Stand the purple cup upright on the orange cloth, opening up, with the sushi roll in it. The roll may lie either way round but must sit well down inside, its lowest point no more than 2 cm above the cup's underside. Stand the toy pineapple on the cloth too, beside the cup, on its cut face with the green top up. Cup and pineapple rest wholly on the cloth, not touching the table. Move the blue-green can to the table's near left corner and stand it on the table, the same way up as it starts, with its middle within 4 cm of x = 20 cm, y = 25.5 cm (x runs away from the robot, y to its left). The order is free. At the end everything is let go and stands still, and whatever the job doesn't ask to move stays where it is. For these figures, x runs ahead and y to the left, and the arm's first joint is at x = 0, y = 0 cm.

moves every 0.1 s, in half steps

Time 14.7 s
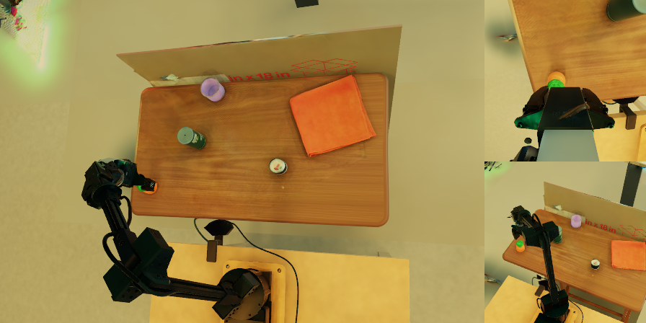C569 R370701279501600499401501516047

R476512501
R476512501504494502500
R478510500504494502500
R482506501504494502500
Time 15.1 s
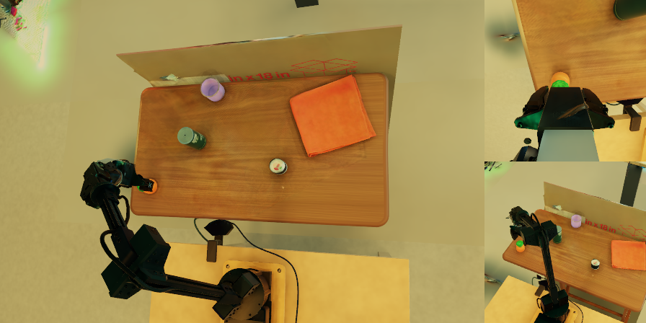C569 R368703279501600499401501515047

R485504500
R488502502
R488502502
R488502502
R488502502
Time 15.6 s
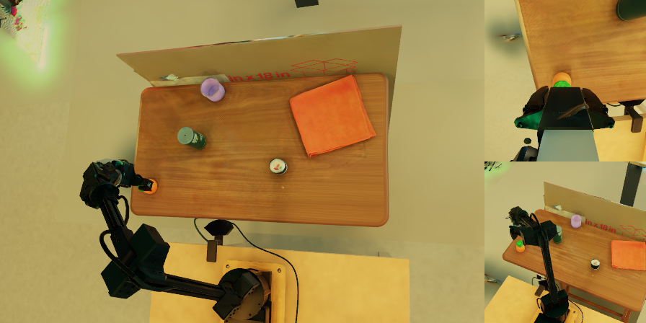C569 R367703279501600500401501514047

R492502499
R496500500
hold
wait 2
R499506497
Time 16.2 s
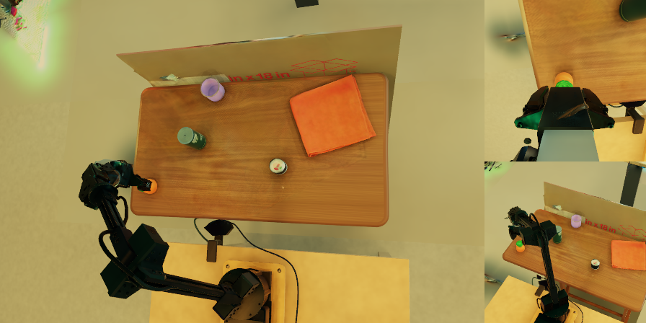C569 R366703279500600501401500514047

R499512497
R502516496
R503512497
R502512496
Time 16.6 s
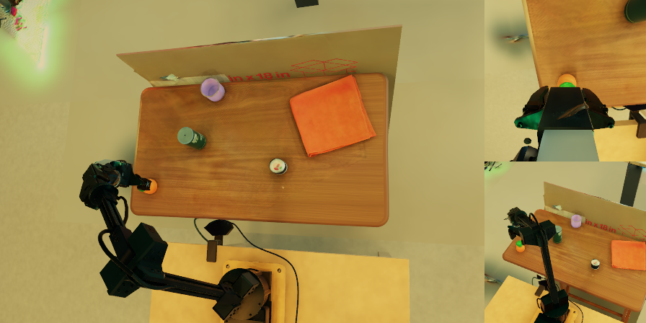C569 R365705280499600502401498513047

R503516497
R506518496
R504520495
R503520497
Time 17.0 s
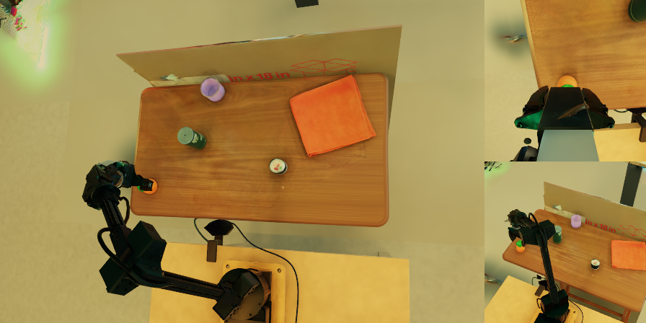C569 R365707279499600502401498513047

R505518498
R506518496
R504514495
R505512498
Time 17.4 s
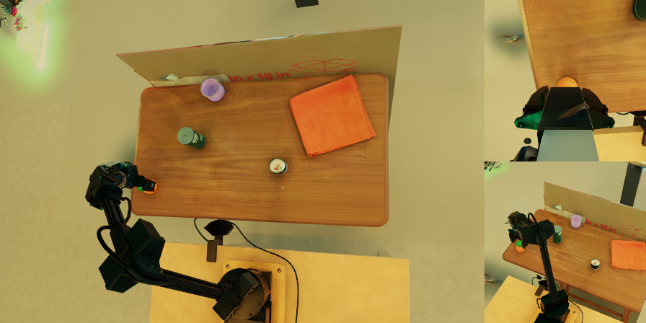C569 R365710279499600502401499513047

R505512498
R503508497499502497460
R503506497499502497460
R503504497498502499467
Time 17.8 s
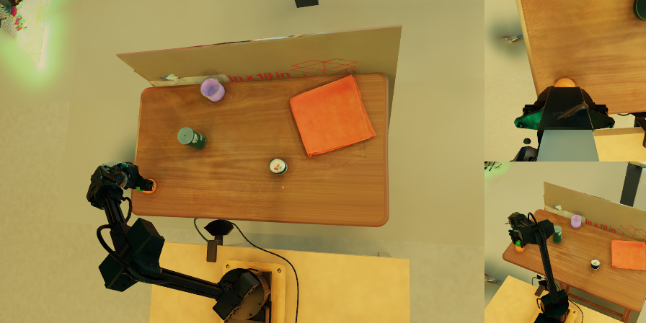C569 R365711279499600502401499513030

R503502497498500499471
R503502497499500497471
R505504498499502497471
R503502497
R503502497
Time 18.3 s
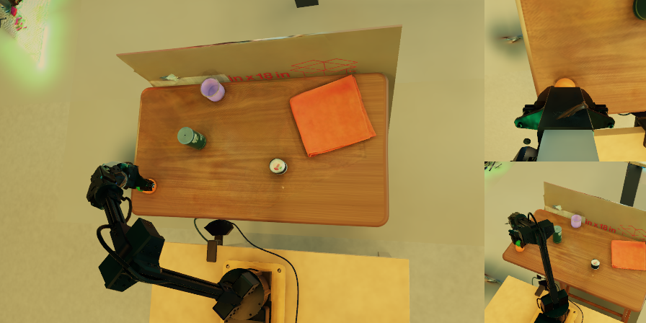C569 R365711279499600502401499514030

R503502497
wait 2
R506474500
R512446503
R535444510
R552448521
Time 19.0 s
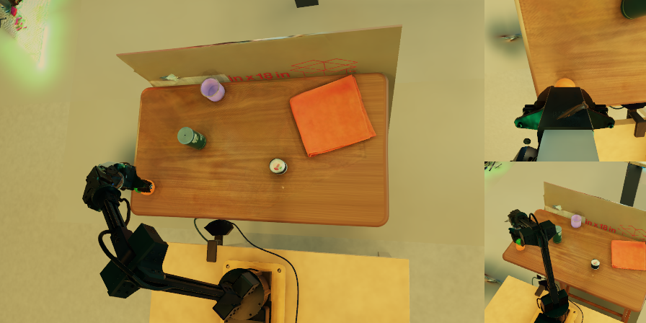C569 R368705278500600501401500513030

R568464524
R578476530
R580482531
R578484530
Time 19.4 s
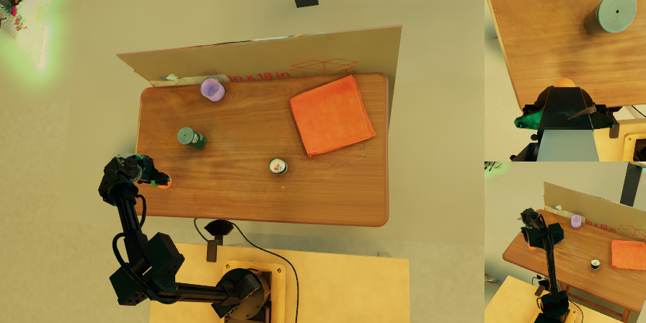C569 R380702281501600501401501512030

R577488529
R577490529
R578492530
R578490532503504503490
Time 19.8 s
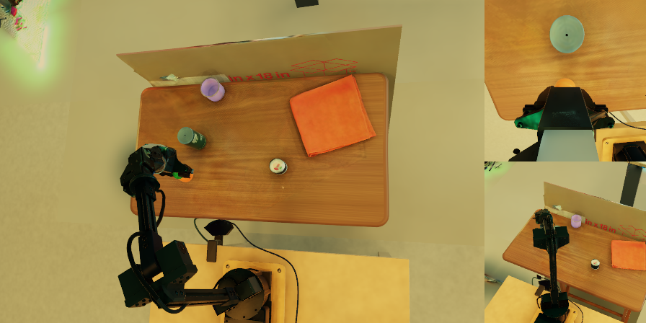C569 R396702286502600500401502511030

R578490532503506503490
R578492532503506503490
R578492530503506503490
R579492528506506502490
